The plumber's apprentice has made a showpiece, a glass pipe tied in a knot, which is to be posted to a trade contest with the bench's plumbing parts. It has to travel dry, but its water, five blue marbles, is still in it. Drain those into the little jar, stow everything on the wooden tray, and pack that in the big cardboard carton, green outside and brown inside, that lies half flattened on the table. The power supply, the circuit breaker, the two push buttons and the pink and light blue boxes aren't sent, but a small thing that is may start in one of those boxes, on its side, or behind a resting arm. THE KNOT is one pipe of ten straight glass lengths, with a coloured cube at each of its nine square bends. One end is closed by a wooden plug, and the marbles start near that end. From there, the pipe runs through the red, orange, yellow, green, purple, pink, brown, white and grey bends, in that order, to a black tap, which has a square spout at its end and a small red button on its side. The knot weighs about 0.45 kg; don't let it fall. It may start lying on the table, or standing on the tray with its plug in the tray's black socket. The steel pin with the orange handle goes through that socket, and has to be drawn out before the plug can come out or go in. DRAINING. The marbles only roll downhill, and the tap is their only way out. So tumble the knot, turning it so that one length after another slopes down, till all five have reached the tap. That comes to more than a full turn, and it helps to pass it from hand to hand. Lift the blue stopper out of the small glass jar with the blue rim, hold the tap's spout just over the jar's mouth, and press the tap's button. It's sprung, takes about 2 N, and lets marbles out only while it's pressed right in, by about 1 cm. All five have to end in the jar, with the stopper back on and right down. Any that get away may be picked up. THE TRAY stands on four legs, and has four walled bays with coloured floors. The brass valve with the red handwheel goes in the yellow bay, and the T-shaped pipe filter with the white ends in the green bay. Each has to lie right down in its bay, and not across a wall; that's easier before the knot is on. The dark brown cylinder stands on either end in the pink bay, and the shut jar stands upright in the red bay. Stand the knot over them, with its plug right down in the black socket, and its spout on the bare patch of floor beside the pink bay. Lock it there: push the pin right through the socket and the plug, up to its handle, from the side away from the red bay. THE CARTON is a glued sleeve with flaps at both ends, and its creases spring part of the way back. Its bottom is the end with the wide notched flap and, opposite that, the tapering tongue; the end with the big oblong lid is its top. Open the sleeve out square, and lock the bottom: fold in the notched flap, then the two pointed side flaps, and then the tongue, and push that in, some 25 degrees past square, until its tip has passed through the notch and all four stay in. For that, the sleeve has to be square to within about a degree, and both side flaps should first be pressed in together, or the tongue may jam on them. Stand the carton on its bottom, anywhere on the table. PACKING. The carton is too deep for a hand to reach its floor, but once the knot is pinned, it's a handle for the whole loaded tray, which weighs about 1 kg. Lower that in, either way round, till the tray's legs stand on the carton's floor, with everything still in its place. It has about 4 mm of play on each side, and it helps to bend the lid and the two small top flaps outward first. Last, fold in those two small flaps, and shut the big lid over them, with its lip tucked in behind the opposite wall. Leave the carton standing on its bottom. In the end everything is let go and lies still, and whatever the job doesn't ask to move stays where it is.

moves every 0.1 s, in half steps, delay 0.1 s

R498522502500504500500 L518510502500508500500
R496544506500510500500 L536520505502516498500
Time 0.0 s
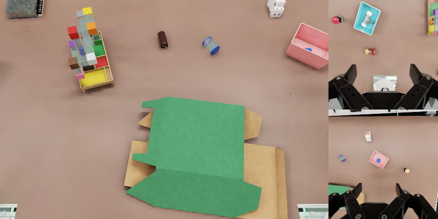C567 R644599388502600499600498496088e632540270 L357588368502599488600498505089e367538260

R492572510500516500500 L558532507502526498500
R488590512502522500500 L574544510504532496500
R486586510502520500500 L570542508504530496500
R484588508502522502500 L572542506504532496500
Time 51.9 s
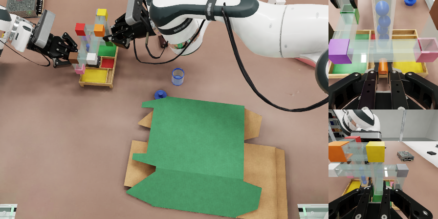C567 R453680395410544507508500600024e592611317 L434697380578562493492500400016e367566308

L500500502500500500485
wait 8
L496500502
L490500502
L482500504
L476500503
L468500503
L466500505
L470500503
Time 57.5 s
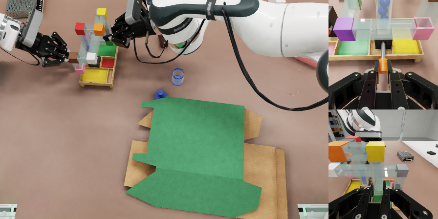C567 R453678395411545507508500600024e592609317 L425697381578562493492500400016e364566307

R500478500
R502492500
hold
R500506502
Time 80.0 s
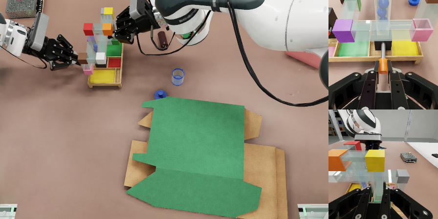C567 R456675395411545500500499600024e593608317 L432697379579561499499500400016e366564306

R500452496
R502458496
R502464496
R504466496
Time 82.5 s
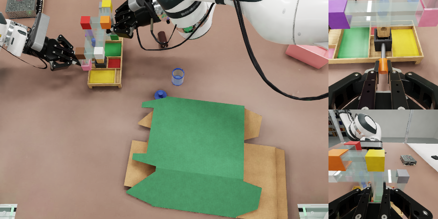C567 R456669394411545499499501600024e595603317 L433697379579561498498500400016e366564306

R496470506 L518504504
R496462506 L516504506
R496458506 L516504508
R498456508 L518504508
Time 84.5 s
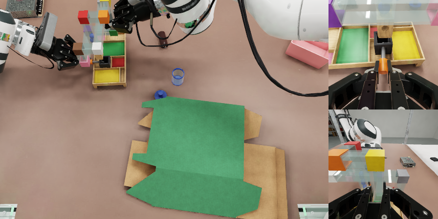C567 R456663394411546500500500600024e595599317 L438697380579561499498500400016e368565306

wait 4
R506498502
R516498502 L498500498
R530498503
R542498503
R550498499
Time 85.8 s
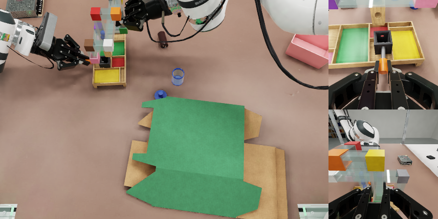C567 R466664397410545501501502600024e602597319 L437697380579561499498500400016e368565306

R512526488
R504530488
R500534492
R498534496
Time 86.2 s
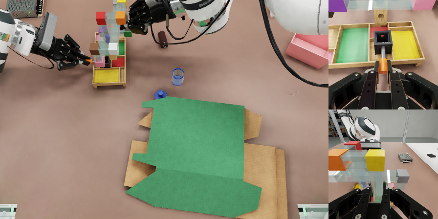C567 R467668396411546500501501600024e604596319 L437697380579561499498500400016e368565306

R498534500
R498526502
R498516504
R492508506
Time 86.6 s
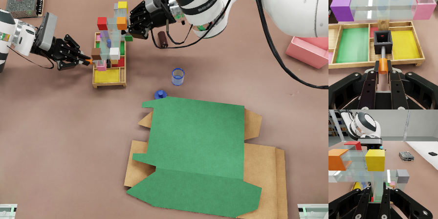C567 R468672395411546500501502600024e604598320 L437697380579561499498500400016e368565306

R488502506
R482500506
R476500505
R470500505
R466502505
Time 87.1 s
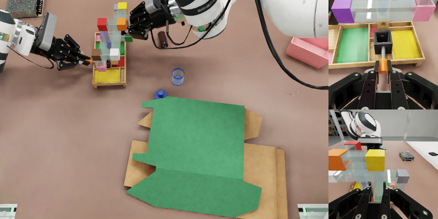C567 R467671395411546500500501600024e604598320 L437697380579561499498500400016e368565306

R466504505
R468506507
R474508505
R478508506
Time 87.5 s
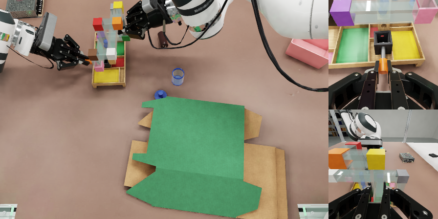C567 R465671395411545500500500600024e602599319 L437697380579561499498500400016e368565306

R480510504
R482510504
R484510504
R484510504
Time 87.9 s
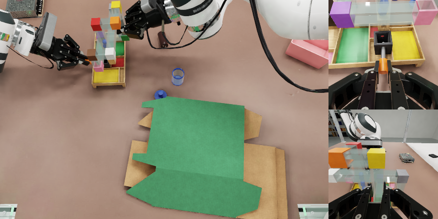C567 R464671395411545500500500600024e601600319 L437697380579561499498500400016e368565306

R486510504
R490508502
R494504500
hold
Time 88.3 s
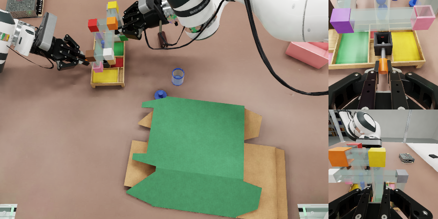C567 R462672396410545500500500600024e599602319 L437697379579561499498500400016e368565306

hold
R504498498
R504498498
R504498498
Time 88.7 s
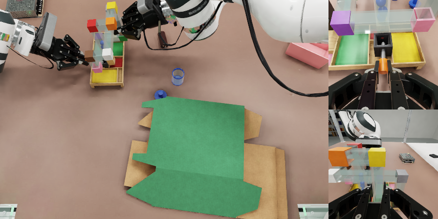C567 R461672396411545500500500600024e599602319 L437697379579561499498500400016e368565306

R504498500
R504498500
R504498500
R504498500
R504498500
R510496500 L500498498500500500517
R516494500 L500498498500500500517
R516486500 L500498500500500500517
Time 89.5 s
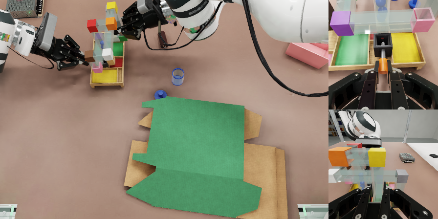C567 R462672396411545500500500600024e599602319 L438697379579561498498500400023e368565306

R514478498 L498498502500500502510
R508448492 L492492504
R504422488 L486488506
R500400484 L482486504
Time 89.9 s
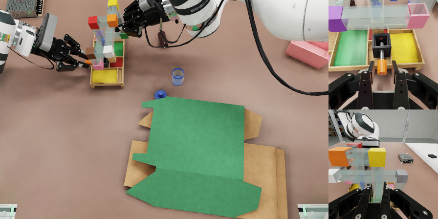C567 R462668397410544501501500600024e600600319 L438697379579561498498500400033e368564306

R502414482 L482488502
R493424466498498496490 L474480499
R483436454496498496490 L466470499
R473438443496500494490 L460460499
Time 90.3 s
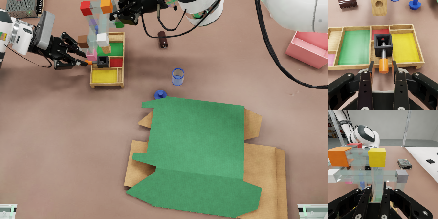C567 R460654396410544500500501600024e600593317 L436694380579562500499501400033e367563304

R477456453 L464466497
R459448437496504494490 L446450493
R446442425496506492490 L430434490496504506500
R444444421492512488490 L412434488498506512500
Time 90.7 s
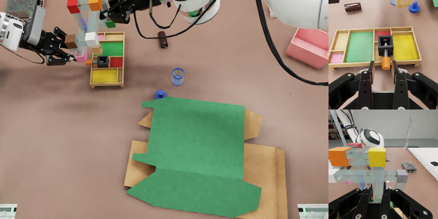C567 R454646387410544498500505600024e597587313 L430688381579561501499503400033e366559300

R446444421492516482490 L400438486498508516500
R459452431494520480490 L404448484500508518500
R483464456495522476490 L402468480500510522500
R505474476495526474490 L400484480499510524500
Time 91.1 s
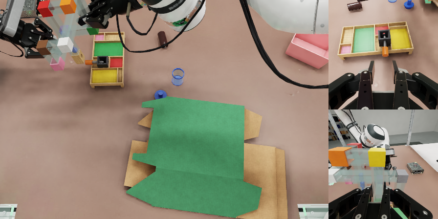C567 R444638374414551500506511599024e591580306 L416679380575566500495506400033e364553294

R522482492495528470490 L398496480499512526500
R526488505496522478490 L422500484498508520500
R530492503496520478490 L420500486500510522500
R532494501494520478490 L414500486499512524500
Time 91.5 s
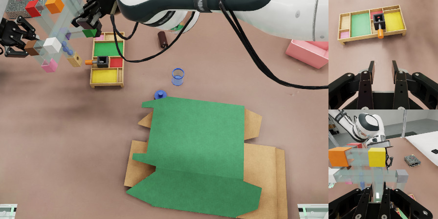C567 R445636373421561506518513597024e587574298 L404679378568573499490508401033e363550290

R536498501495522474490 L402500488501514526500
R530494499496518480490 L418498490500510522500
R530490495496520480490 L414498490502510522500
R532490491496520480490 L408500488501512524500
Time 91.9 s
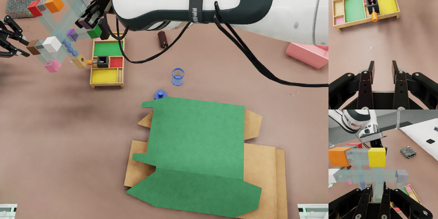C567 R448637372429570510529515595024e585571294 L393679377560580497483509402033e362549287

R538494491497524476490 L398500486501514528500
R534492493498518480490 L414500490502510522500
R536490489498520482490 L412500490501512524500
R538492489496522480490 L406500490501514524500
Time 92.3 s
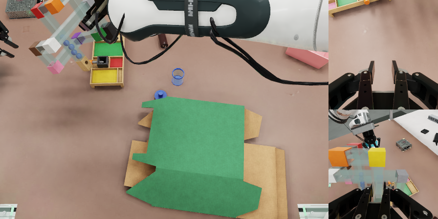C567 R451638370438578514539515591024e583568289 L381679376552585496478509403033e361548285

R544494487496524478490 L396502490503516528500
R536492491498518482490 L412500494504512522500
R536488487500520484490 L410500494503514524500
R538490485498522482490 L404502494503516526500
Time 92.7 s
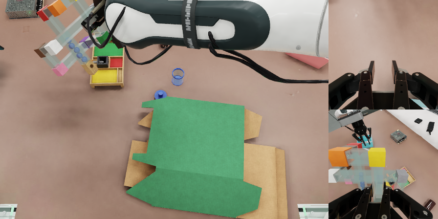C567 R455639368448584517550514585024e582566285 L369678374544590494471508405033e361547284

R544492483498524480490 L392502494503518528500
R536490485500518484490 L410502496503514524500
R538488483500520484490 L406502498503514524500
R542490479500524482490 L402506498503516526500
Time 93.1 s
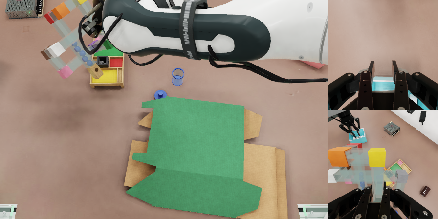C567 R459640365459589520561511578024e581564281 L357679373534594493464506407033e360546283

R549492477498526480490 L394508496503518528500
R557492467498532478490 L396522496501518528500
R563492459499536474490 L400536494501518526500
R571492452499542472490 L426554494502514522500
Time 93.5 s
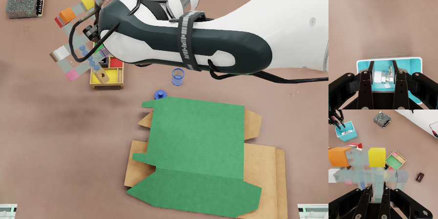C567 R466641361474594522574505567024e580562277 L345680371523597492457503410033e359546283

R575492446499542470490 L448568497500510516500
R577492442499544472490 L466560501500508512500
R577492440499544472490 L474544507498506510500
R579494440497542472490 L476528511498506508500
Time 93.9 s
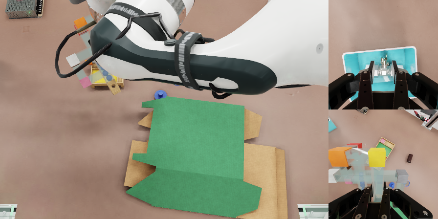C567 R476642352495597523588493547024e580560272 L341687369519598493455502411033e358547284

R581494438497542474490 L478516514498506508500
R559492457498528482490 L478510516500506508500
R559492457498528482490 L478510516500504508500
R563494453496530482490 L482510516500502506500
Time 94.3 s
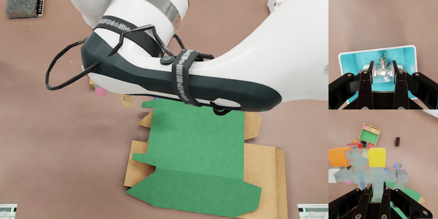C567 R486643343512597519594483528024e579559269 L340687369517598492453501412033e358548285

R555492461496524484490 L486510514
R557492453494526484490 L490508512
R561490445492528482490 L496506508
R551490453494524486490 L500502504
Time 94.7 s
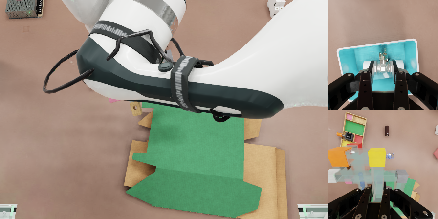C567 R495644336525596513596474513024e579558268 L338689371515598492452501412033e357549286

R553490445490526486490
R553492435486532486490 L504496498
R545492443486526488490 L502496496
R545492437484528488490 L502496496
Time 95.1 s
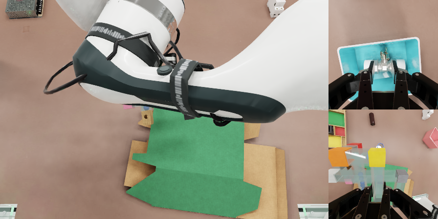C567 R503644328536593504593464499024e579558267 L338689371515599492453500412033e357549287

R548492431480532488490 L500496496
R535492445484526492490 L500496496
R535490441480528492490 L500496496
R537490435478532492490 L502496496
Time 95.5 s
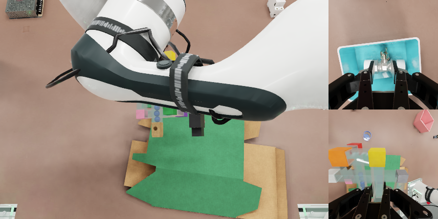C567 R509644320542590492589457487024e580558267 L338689371515599492453500412033e357549287

R542488423470538489490 L502496496
R540488423468540489490 L502496496
R529490445474530493490 L502496496
R523490452476528495490 L502496496
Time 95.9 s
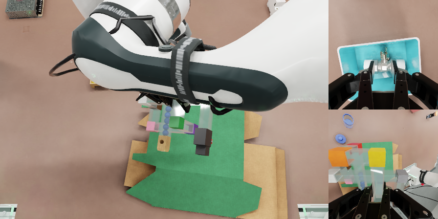C567 R515643310546585473582448476024e580558268 L338689371515599492453500412033e357549287

R517490454476526497490 L502496496
R513490452476524497490 L502496496
R509490462480518500490 L502496496
R507490466480516500490 L502498494
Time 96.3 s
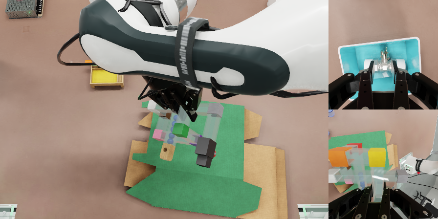C567 R518642305545580460577443471024e581558270 L338689372515599492453500412033e357549287

R503490468482516502490 L502500494
R503490468480516502490 L502500494
R501492470482516502490 L502500496
R501490472480516502490
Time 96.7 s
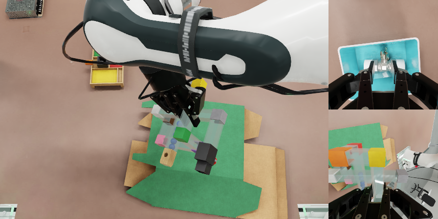C567 R519641301543577453573440469024e581558271 L338689371515599492453500412033e357549287

R501490472480516502490
R498492478484512504490
R498494484488508504490
R496496488492504506490
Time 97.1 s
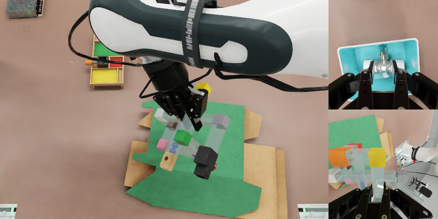C567 R519641299541574447571437468024e582558272 L338688371515599492453500412033e357549287

R494496488492502506490
R494494488492502506490
R494494488492502506490
R496494492494502504490
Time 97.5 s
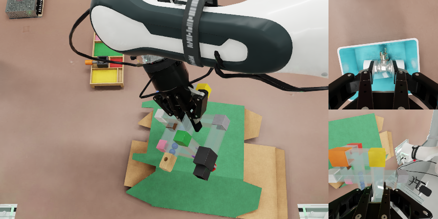C567 R519641298540573445571437468024e582558272 L338688371515599492453500412033e357549287

R500496496496500504490
hold
hold
hold
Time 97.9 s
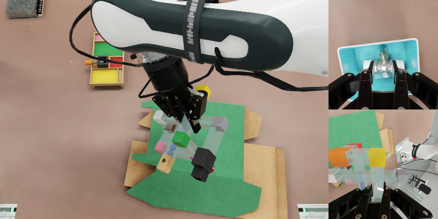C567 R518640298539573444571437468024e582558272 L338688371515599492453500412033e357549287

hold
hold
hold
hold
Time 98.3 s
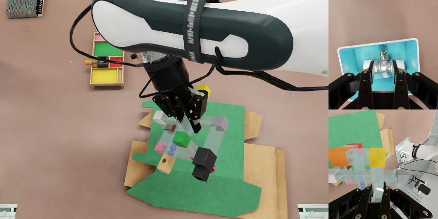C567 R518640298539573444572438469024e582558272 L338688371515599492453500412033e357549287

hold
hold
hold
hold
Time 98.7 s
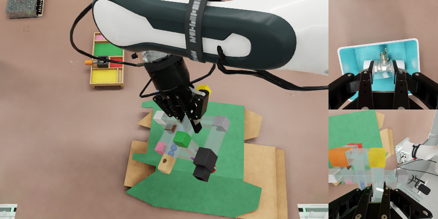C567 R519640298539573444572438469024e582558272 L338688371515599492453500412033e357549287

hold
R498494484488512498490
R497486468476524495490
R493478458466534495490
R491472460462540493490
R485468466458542495490
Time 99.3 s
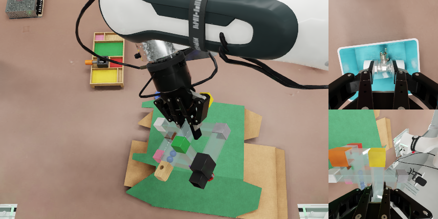C567 R518637292531564430569434470024e583557274 L338688371515599492453500412033e357549287

R479466470458542497490
R473462473456540499490
R468462477456540499490
R462458481456538501490
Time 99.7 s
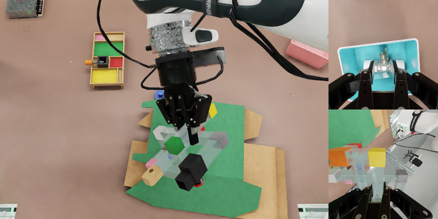C567 R514632288514547413565429472024e586558277 L338688371515599492453500412033e357549287

R458458483454536503490
R456456489454534507490
R454454491454534509490
R452454497454534513490
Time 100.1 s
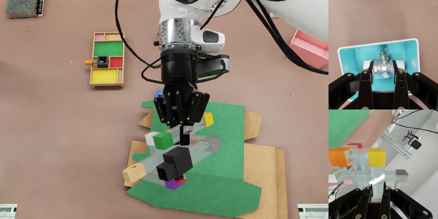C567 R508625286495528404565428476024e588558280 L338688371515599492453500412033e357549287

R450454501454532513490
R450452505454532517490
R448452509454530519490
R448452513455530523490
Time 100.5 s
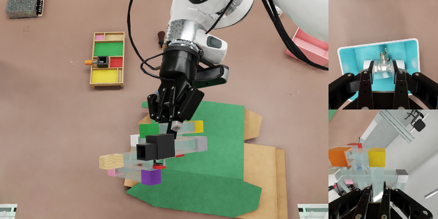C567 R500618286476506403568430479024e589558282 L338688371515599492453500412033e357549287

R450454515457530527490
R450454519459530531490
R452456521461530533490
R452456521463532535490
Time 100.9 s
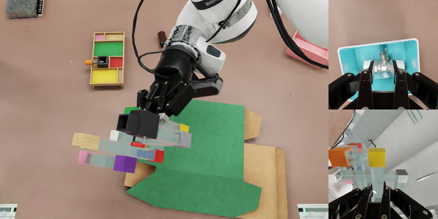C567 R492610288462484409575437480024e590558284 L338688371515599492453500412033e357549287

R453456523465532535490
R453454523469532537490
R453454523471532539490
R453452523473534539490
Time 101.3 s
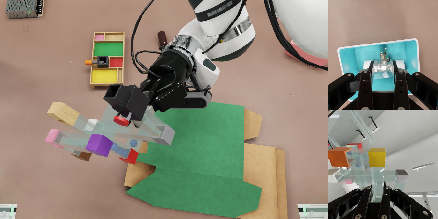C567 R485603290452464420582448474024e590559284 L338688371515599492453500412033e357549287

R454452521475534541490
R456452521477536542490
R458452519479536542490
R462450519483536542490
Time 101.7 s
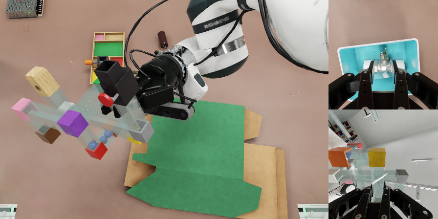C567 R478595292447446434585463462024e589559284 L338688371515599492453500412033e357549287

R466448517485538542490
R470446517489538542490
R474446517489538542490
R478446514493540542490e482512498
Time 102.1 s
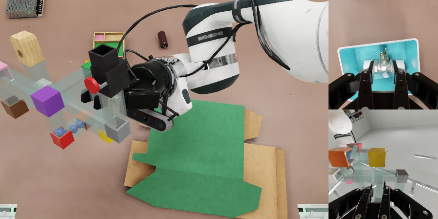C567 R473587293448433447582478447024e588559283 L338688371515599492453500412033e357549287

R480446514495540542490e480512496
R482448508499540540490
R480450502501540540490
R480450496503540538490
